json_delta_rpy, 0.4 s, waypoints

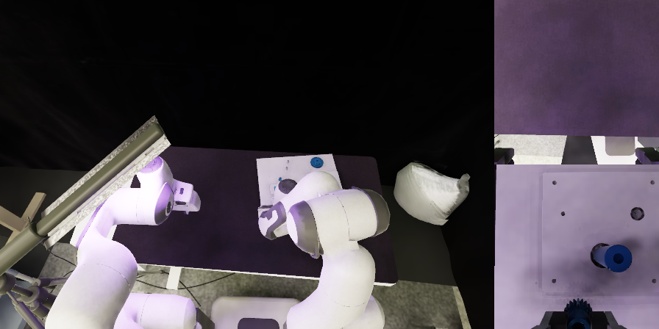R 415 -150 52, 3 0 -100, 8 -100 0, 14. L 328 243 305, 0 1 -100, -5 -100 -1, 78. Camera -102 -42 1215, 56 3 -83, 2 -100 -3

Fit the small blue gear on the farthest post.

{"right": {"position": {"x": -11.8, "y": -1.3, "z": 7.4}, "rotation": {"roll": -0.3, "pitch": 1.5, "yaw": 0.0}, "grip": 0.00}}
